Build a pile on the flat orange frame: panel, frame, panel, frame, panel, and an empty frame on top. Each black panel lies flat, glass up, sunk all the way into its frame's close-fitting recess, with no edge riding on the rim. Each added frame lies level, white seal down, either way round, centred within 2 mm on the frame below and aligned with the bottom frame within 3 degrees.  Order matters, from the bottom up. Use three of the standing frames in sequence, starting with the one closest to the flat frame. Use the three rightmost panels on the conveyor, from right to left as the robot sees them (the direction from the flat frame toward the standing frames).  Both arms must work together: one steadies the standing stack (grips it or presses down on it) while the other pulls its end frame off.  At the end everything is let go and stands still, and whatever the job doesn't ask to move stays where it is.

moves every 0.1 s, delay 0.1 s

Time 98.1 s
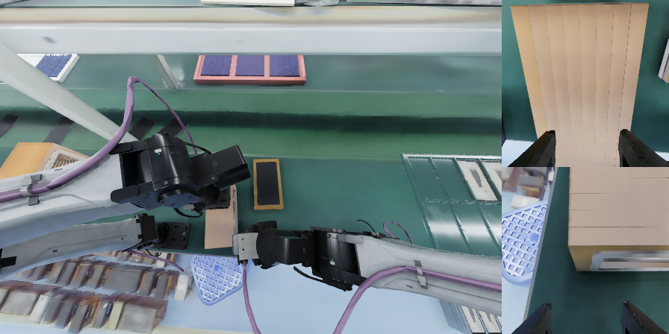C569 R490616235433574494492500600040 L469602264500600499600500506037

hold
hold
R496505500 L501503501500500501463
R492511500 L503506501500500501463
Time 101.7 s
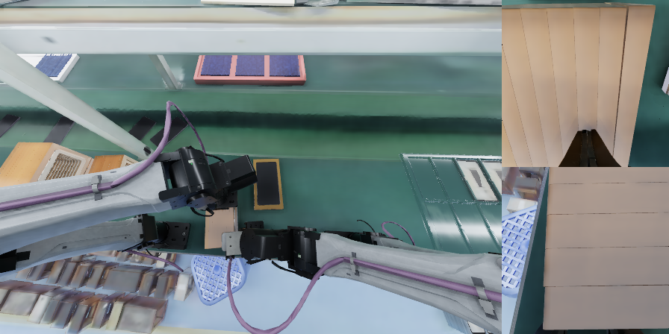C569 R481626235433574494493501600022 L472612264499600499600501506000

L499503501
L499503501
L499502501
L499502501
L499502501
L499502501
L499502501
L499502501
L499502500
R502500500 L499502500
R503500500 L499502500
R505499500 L499502501
R508499501 L499502501
R512498501 L499502501
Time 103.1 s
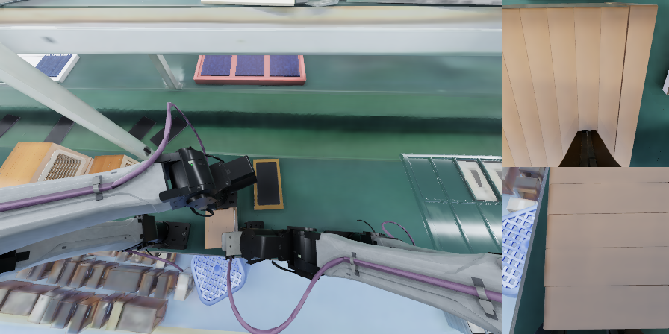C569 R482626235433574494493501600022 L472612264499600499600501506000

R516497501 L499502500
R518496502 L499502500
R518495502 L499502500
R518482504499501507490 L499500501
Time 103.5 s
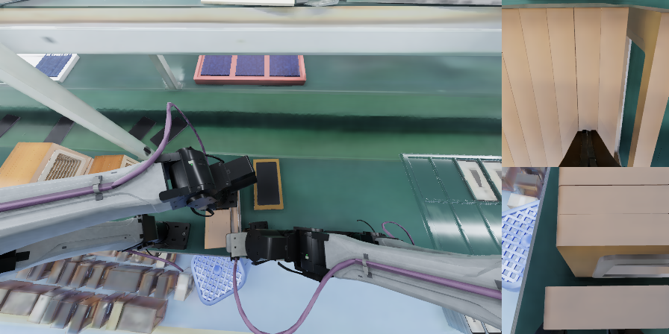C569 R485625235434575494492500600022 L472612264499600499600501506000

R519469507499501513490 L499498501
R519454509498502520490 L499495501
R517444510498501525490 L499492500
R509447508498501528490 L499483500
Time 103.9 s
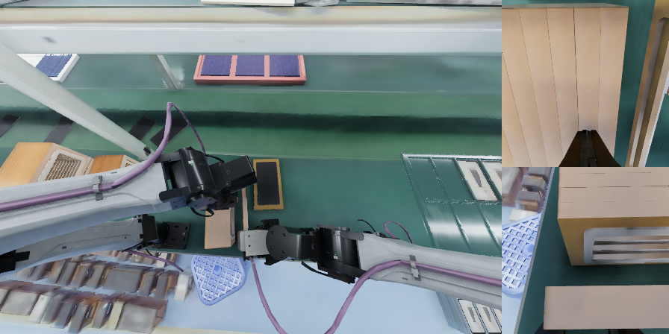C569 R492615237425566496494500600022 L472612264499600499600501506000

R502452505498501530490 L499473501
R495460502498500531490 L500465506502500492500
R491460502497500533490 L500462509504499484500
R488459504497501532490 L497465511505499475500
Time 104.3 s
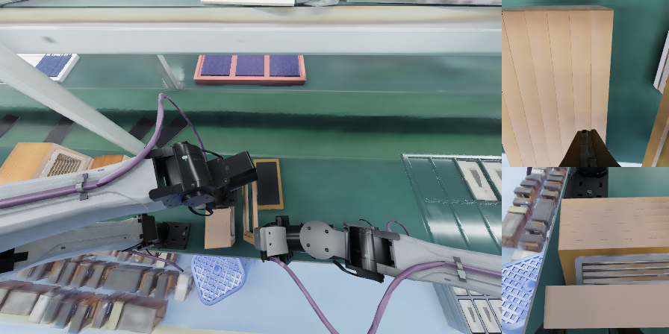C569 R494604239411546496496500600022 L473607266502600500600498507000

R487455503498501532490 L499469512506500468500
R488460502499501527490 L503476512506502465500
R492466502499500522490 L510476514507504462500
R495474501499500516490 L515474515508505461500
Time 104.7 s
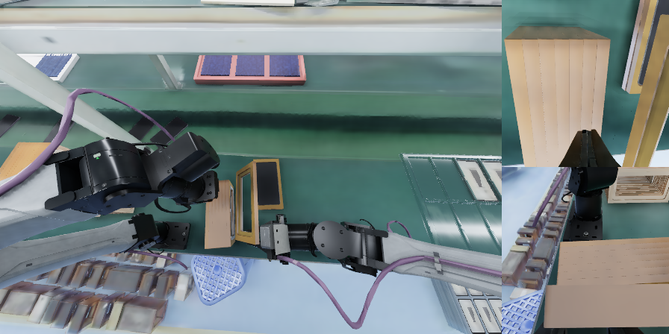C569 R491598240403526497497501600022 L468600270529595508595470512000

R498479501499500512490 L518471516509505460500
R500486501499500509490 L519470514509506463500
R501490500499500507490 L519470512509507466500
R501492500499500505490 L519472508508508473500
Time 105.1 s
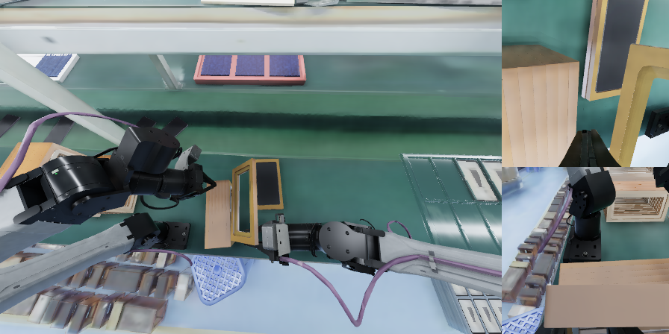C569 R490594240402519497497500600022 L468596275558580515580441512000

R501494500499500505490 L517474505508507479500
R501494500499500504490 L515477503507507485500
R501494500500500504490 L512480502506506489500
R500494501 L509483502505505491500
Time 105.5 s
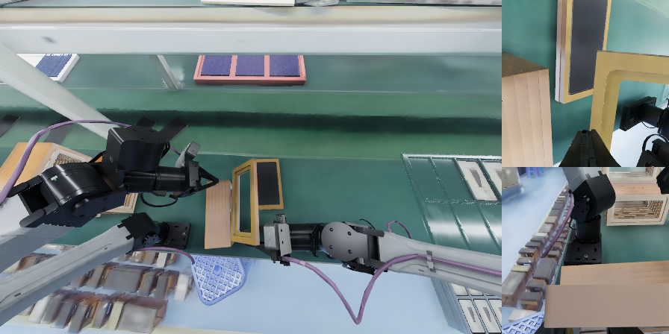C569 R490593240401516497497501600022 L471594276569570515570429509000

R500496500 L508485501505504493500
R500498500 L507486501505504494500
L507486501504504494500
L506488501504503495500
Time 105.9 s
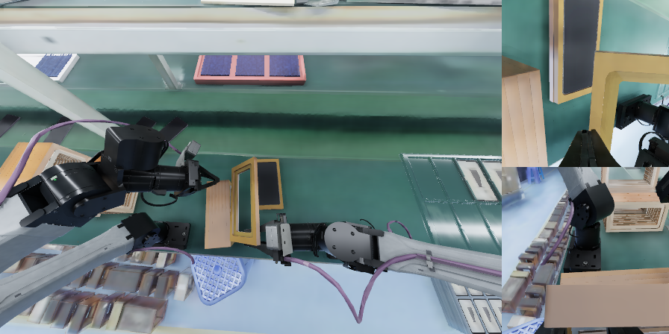C569 R490591240401513497497501600022 L472592276572568515568427506000

L504490501503502496500
L503493501502501497500
L501495501
L501497501
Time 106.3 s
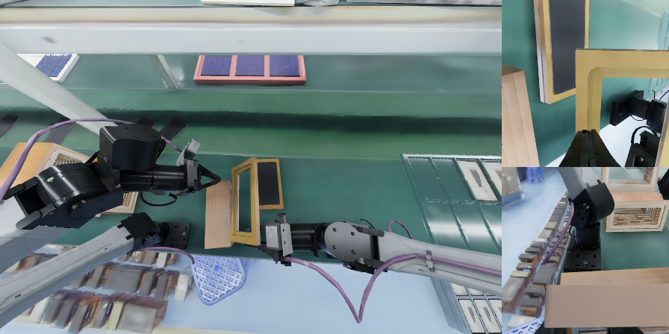C569 R490591240401513497497501600022 L473590276575565515565424503000

L500499501
hold
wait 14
L505505500501500501536
L510510499501501501536
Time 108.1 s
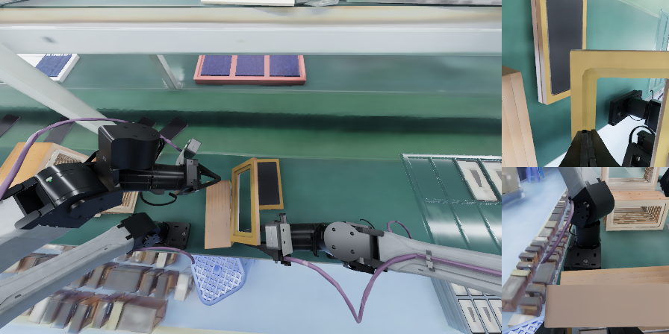C569 R490592240401514497497501600022 L473590276575564515565424503007

L513515499501501501523
L514519500501501501500
L513523500
L514523501
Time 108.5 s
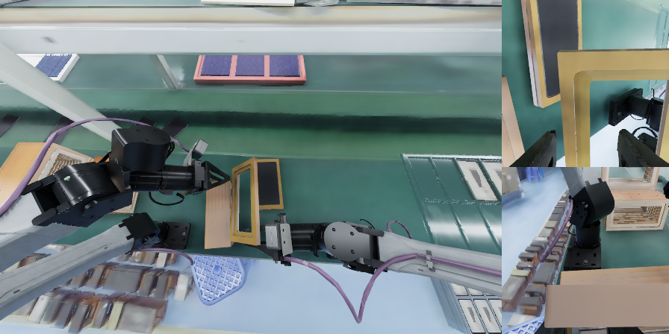C569 R490592240401514497497501600022 L477592276575564514565424500036

L513520501
L511518502
L507515502
L505514501
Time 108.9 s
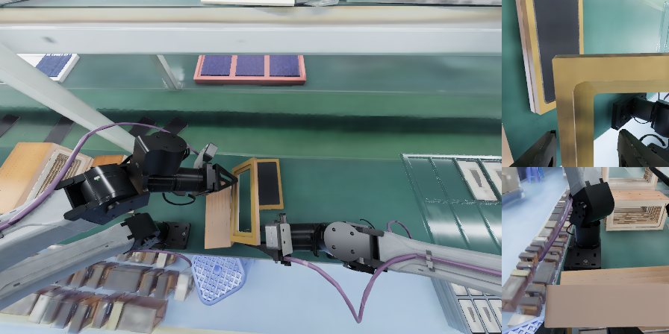C569 R490592240401514497497501600022 L482596276575564514565424499036

L502513500
L501513499
L500511498
R499498500 L500511498
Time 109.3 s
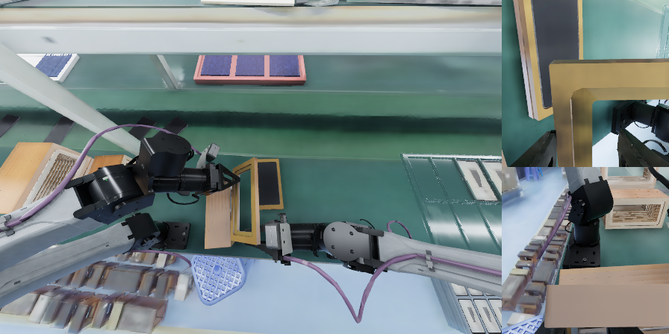C569 R490592240401515498498501600022 L483597277575564515565424500036

R499497499 L499510498
R499497499 L499510497
R499496499 L499509497
R499495500 L499507497
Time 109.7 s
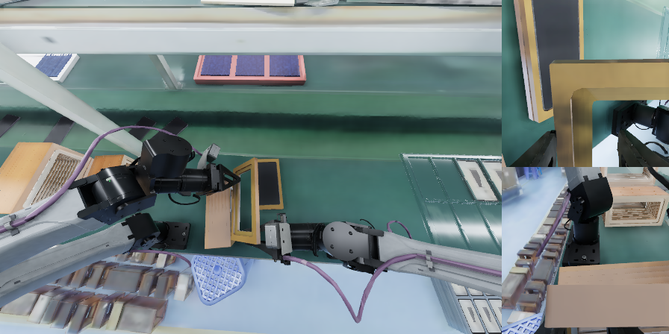C569 R491593240401516498498501600022 L483598277575564516565424500036

R499494500 L498506498
R499494499 L498505498
R499494499 L498504498
R499493499 L498504498
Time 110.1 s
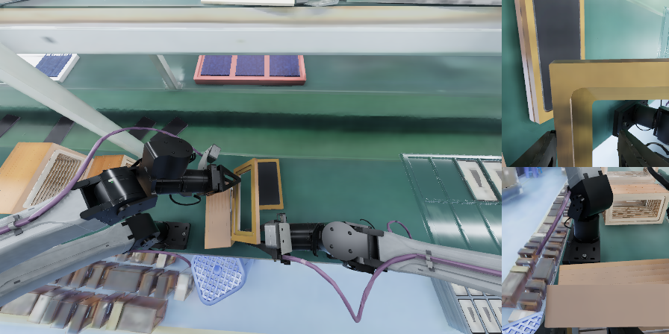C569 R491594240401516498498502600022 L483598277575564516565424500036

R499493499 L498504498
R499493499 L498504498
R499493499 L498503498
R499493500 L498503498
R499494500 L498503498
R499494500 L498503498
R499494499 L499503498
R498494500 L499502499
R499494500 L499502499
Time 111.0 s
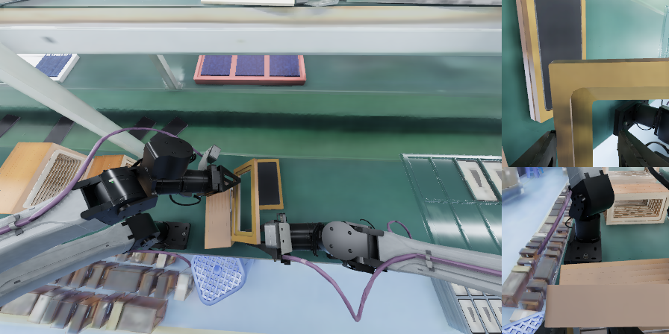C569 R491594240401517497498502600022 L483599277575564515565424500036

R499494501 L499502499
R499494501 L499502499
R499494501 L499502499
R499494501 L499502499
R499494501 L499502500
R499494501
R499494501 L499502500500500501464
R499494501 L499502500500500501464
R499495501 L504495499501502498486
R499495501 L507490499502502496500
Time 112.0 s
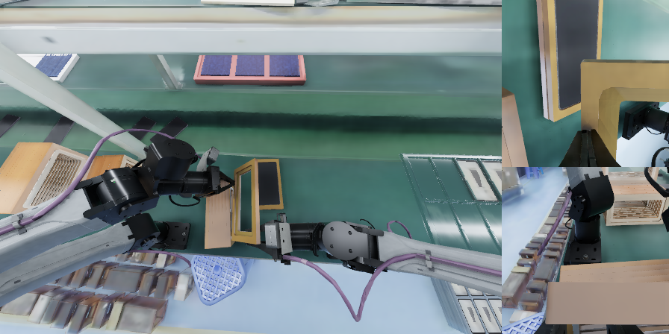C569 R491593240401516498498502600022 L481602277572568516569427503000

R499495500 L507490499501502496500
R499496500 L506491499501502496500
R499496500 L506491500501502496500
R499496501 L506491500501502496500
R499496501 L506490500501502496500
R499496501 L506491500501502496500
R499496501 L506491500501502496500
R499496501 L506491500501502496500
R499496501 L506491500501502496500
R499496500 L506491500501502496500
R499496500 L502488499501502496536
R499496500 L498485499501502496536
R499497500 L496479499502503495523
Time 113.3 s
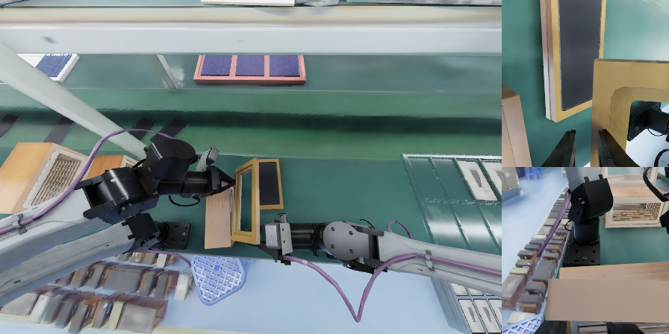C569 R491592241401514498498501600023 L480603277570569517570428504024

R499501499 L497473497503505493500
R500505499497499497490 L495474497502505495500
R500509499496499496490 L492477497501504496500
R501512499496500494490 L493481498501503497500
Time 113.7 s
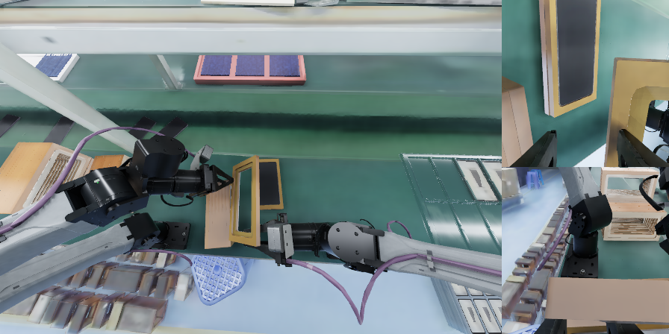C569 R490589240400509497497498600022 L478598277572567516568426503035

R502516500496500493490 L494483499502503497500
R503518501496501493490 L497486501503502498500
R503520501496501492490 L499486504504500498500
R503520501496501492490 L500485507505499498500
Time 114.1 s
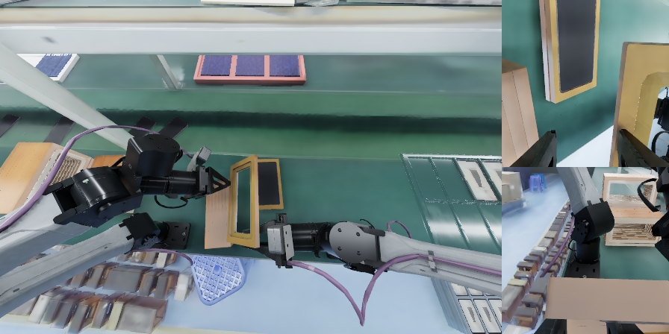C569 R489587240400508496496497600022 L476598274573567511567426503035

R503519501496501493490 L500484509506499497500
R503516501497501494490 L501483510506498497500
R502512501498501496490 L501483510506498497500
R502510500499501497490 L501485509505498497500
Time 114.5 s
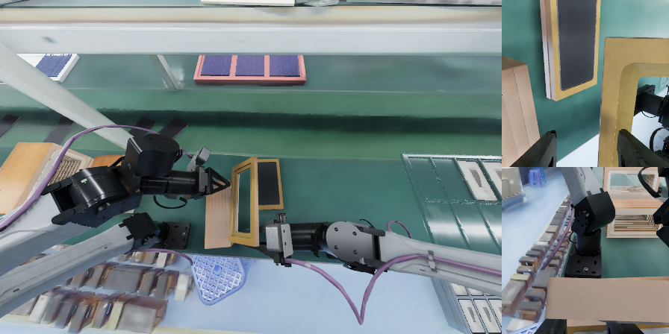C569 R490590240401512496496500600022 L476597274573567511567426502035

R502508500 L499492507504498498500
R502507500 L499498505
R501504500 L500500503
L500501503
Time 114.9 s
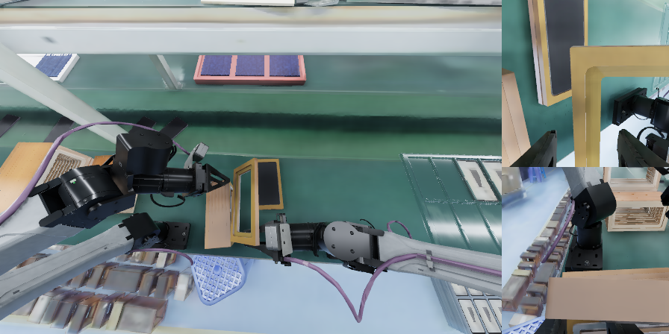C569 R490592240401514496496501600022 L476593275575565514565424500035

L500501502
L500501502
hold
hold
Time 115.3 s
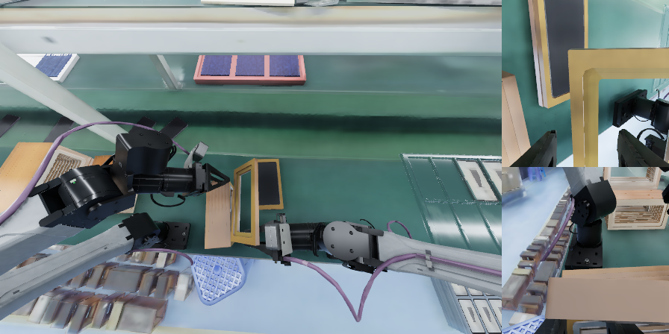C569 R490592240401514496497501600022 L476593276575565515565424500035

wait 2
L500502499
L500502499
L500502499
L500502499
L500502499
L500502499
L500502499
L500502499
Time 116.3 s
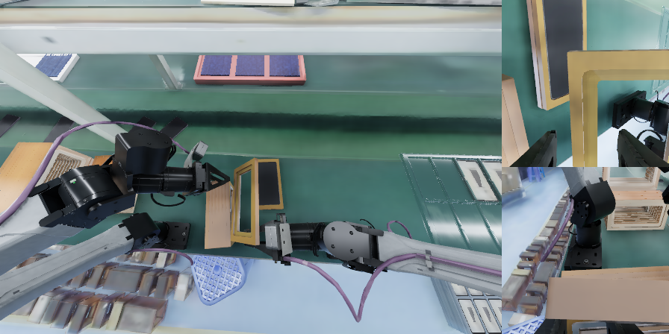C569 R490592240401514497497501600022 L476593276575564515565424500035

L499502499
hold
hold
hold
hold
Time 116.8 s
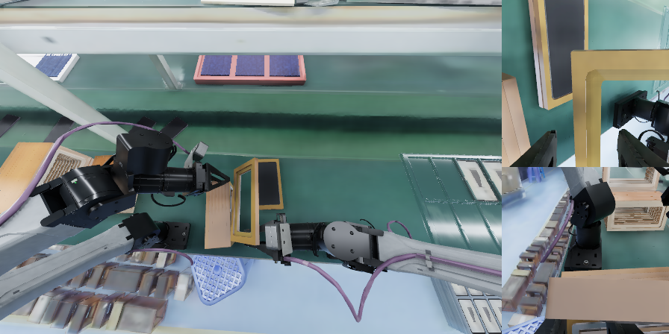C569 R490592240401514497497501600022 L476594276575565515565424500035

hold
L503503500499501500500
L506505500498502500500
L509507500498502500500
L511507500499502499500
L513506499500502498500
L513506500
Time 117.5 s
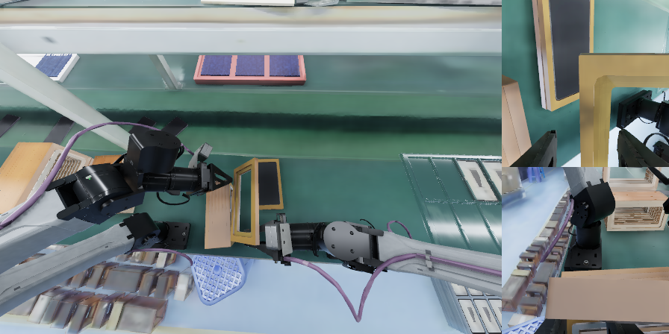C569 R490592240401514497497501600022 L478597276574566513567426501035

L513505502
L512503503
L511502503
L510503503
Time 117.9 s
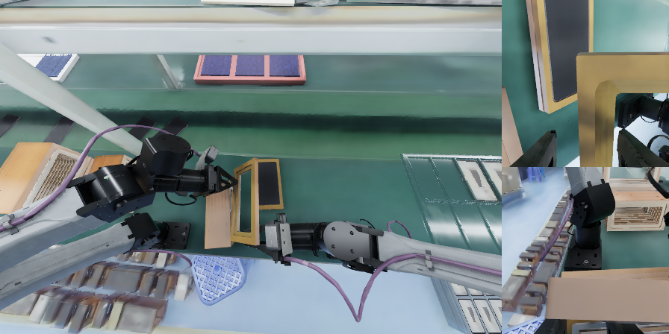C569 R490592240401514497497501600022 L481599276574566511566425500035

L508502502
L507502502
L505499502
L504499502
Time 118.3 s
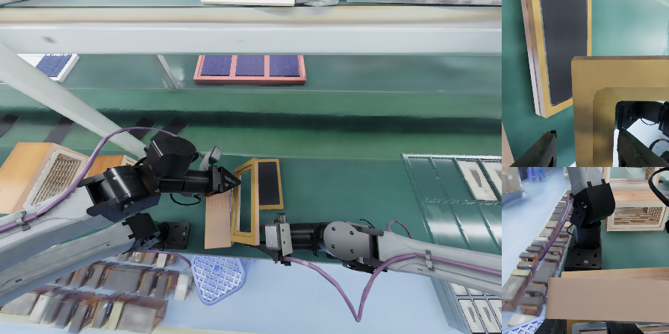C569 R490592240401514497497501600022 L483601276575565512566425500035

L502499502
L502499501
hold
hold
L501500500499500499465
